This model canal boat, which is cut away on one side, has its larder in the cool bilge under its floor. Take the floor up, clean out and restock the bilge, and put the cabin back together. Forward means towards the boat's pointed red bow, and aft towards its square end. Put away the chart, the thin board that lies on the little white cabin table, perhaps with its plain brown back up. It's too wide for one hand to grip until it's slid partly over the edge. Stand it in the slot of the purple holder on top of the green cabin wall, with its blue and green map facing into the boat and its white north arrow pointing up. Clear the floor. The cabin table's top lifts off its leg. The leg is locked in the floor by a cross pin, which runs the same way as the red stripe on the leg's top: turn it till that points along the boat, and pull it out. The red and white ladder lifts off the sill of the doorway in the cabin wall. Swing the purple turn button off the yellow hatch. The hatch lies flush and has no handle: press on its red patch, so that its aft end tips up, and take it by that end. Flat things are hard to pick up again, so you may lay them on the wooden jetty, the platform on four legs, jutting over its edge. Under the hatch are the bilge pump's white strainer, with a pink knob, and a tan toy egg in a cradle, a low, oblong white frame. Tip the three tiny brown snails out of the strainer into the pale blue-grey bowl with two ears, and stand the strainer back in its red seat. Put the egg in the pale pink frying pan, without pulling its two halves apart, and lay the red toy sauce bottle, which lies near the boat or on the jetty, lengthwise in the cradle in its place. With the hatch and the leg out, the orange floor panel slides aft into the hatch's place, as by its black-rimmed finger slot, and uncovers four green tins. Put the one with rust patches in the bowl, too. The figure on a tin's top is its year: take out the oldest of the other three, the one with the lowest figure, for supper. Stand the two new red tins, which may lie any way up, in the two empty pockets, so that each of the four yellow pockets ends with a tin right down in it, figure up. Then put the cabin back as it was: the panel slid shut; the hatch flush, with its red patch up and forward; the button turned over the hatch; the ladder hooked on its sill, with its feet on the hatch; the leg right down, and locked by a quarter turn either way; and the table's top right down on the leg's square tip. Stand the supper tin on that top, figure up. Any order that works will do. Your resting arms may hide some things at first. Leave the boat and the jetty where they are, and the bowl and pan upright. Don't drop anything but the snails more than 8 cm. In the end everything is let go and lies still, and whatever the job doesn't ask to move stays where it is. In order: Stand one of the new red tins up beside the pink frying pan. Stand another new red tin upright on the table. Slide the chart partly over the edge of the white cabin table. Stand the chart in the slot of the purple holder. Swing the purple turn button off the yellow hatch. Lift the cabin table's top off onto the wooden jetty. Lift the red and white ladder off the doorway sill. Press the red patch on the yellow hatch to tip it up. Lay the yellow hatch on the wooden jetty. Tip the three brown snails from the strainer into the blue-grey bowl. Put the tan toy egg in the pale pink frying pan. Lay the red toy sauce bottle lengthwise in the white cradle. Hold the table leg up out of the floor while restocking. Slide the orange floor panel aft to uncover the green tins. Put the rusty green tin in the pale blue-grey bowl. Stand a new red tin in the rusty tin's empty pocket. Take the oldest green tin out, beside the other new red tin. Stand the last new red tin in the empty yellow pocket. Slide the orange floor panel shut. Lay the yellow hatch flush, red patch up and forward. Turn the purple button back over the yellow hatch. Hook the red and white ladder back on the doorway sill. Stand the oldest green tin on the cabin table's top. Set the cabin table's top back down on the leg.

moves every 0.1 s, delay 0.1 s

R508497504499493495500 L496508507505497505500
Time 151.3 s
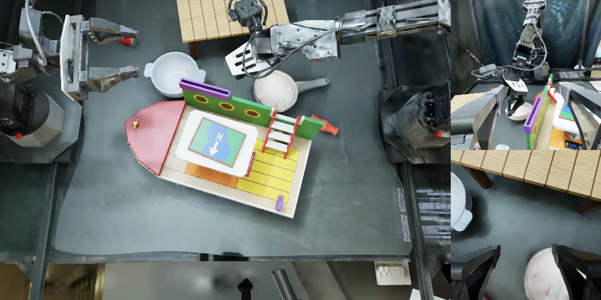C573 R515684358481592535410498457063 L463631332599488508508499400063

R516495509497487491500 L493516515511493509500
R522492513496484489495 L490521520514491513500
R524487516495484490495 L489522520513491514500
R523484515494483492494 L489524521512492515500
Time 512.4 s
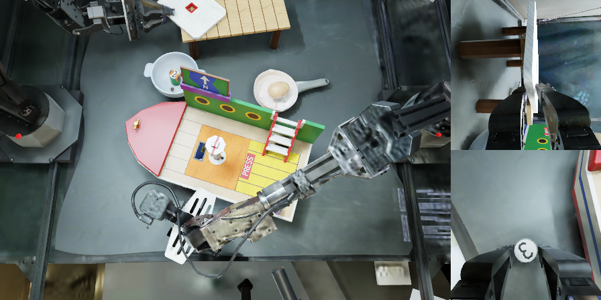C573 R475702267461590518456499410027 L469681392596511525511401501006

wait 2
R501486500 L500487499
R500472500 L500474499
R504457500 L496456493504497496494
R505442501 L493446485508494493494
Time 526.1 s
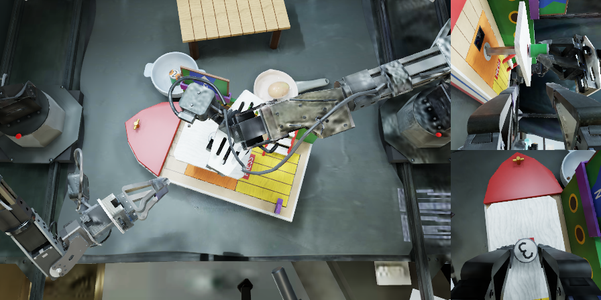C573 R496664303461590518456499410027 L474665281574513566510401508032

R500501502
R500501502
R500501502
R500501502
R500501502
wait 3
R500500502500500500522
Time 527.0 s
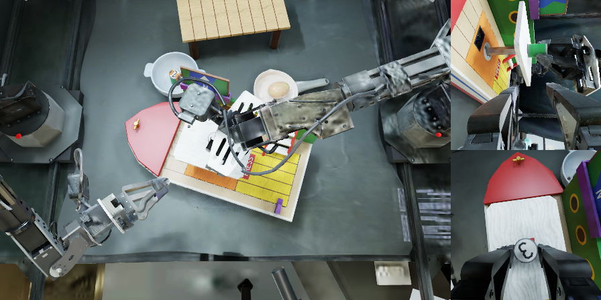C573 R496664303460590518456499410027 L474665281574513566510401508032

R500500502500500500522
R500500502500501500516
hold
hold
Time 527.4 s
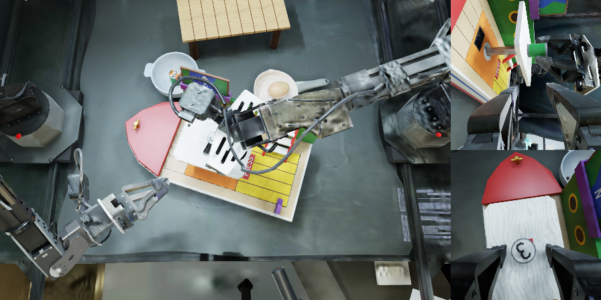C573 R496665303461590519456499410048 L474665281574513566510401508032

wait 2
R502492499
R505484497
R506473495
R506464494
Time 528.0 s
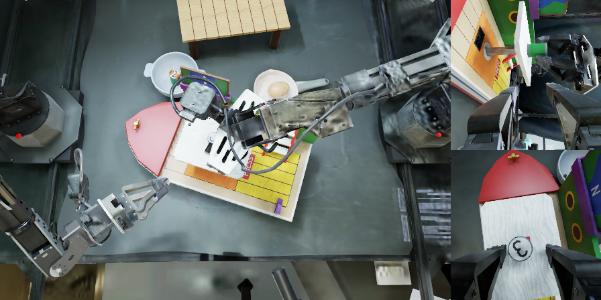C573 R497664304463591520454501411048 L474665281574513566510401508032

R513453484499498503500
R519448474499498503500
R523459465499498503500
R524473461499498503500
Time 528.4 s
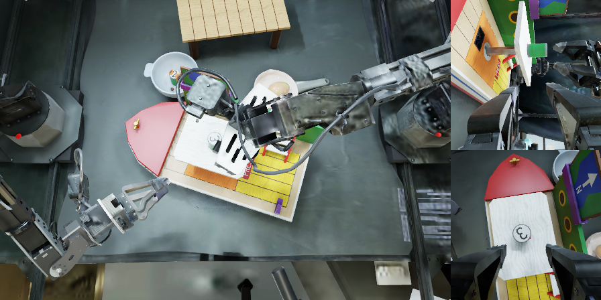C573 R502653300463591520454501411048 L474665281574513566510401508032

R523483461499498503500
R525487463
R527491464
R526492465
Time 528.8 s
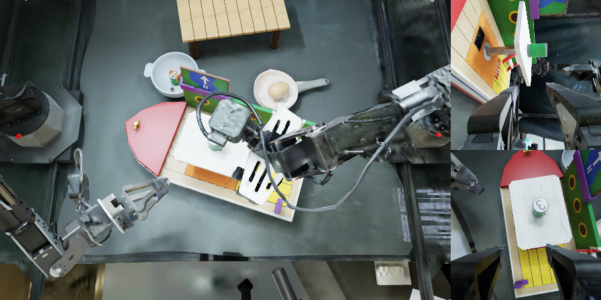C573 R510649287462590519455500411048 L474665281574513566510401508032

R527493465
R526492467
R524492470
R518493477
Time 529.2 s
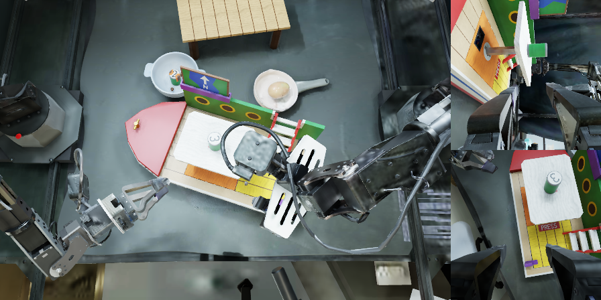C573 R518649276462590519455500411048 L474665281574513566510401508032

R515492481
R512492484
R511492484
R509493486
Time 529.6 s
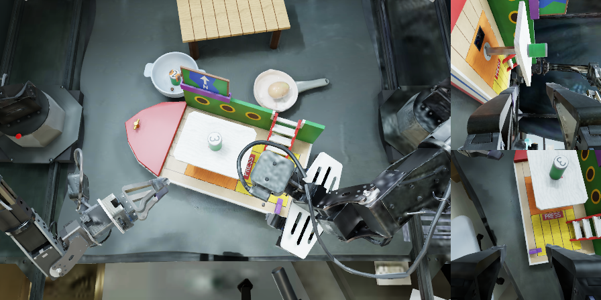C573 R524649270462591520455501411048 L474665281574513566510401508032

R507492487
R506492488
R506493489
R506494489
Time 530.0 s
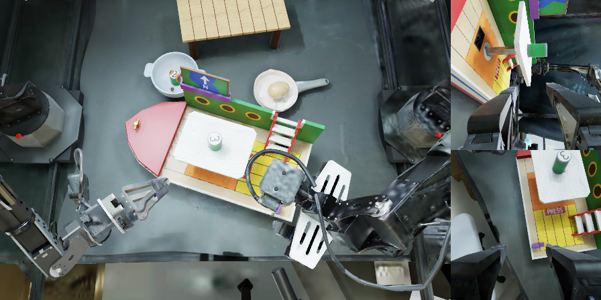C573 R526648267462590519455500411048 L474665281574513566510401508032

R505494489
R504495491
R502496494
R501497495
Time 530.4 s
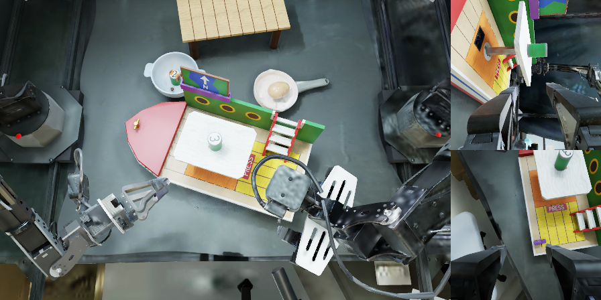C573 R527648265462590519455500411048 L474665281574513566510401508032

R500496495
R501497496
R501497496
R501498496
R500499498
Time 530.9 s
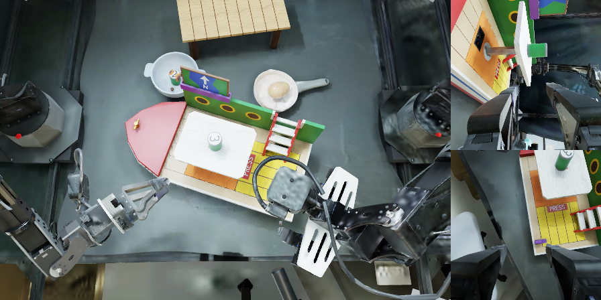C573 R528647264461590519455499410048 L474665281574513566510401508032

hold
hold
hold
hold
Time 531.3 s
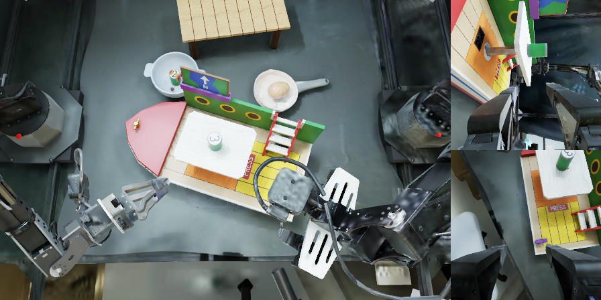C573 R528647264461590518456499410048 L474665281574513566510401508032

hold
hold
hold
hold
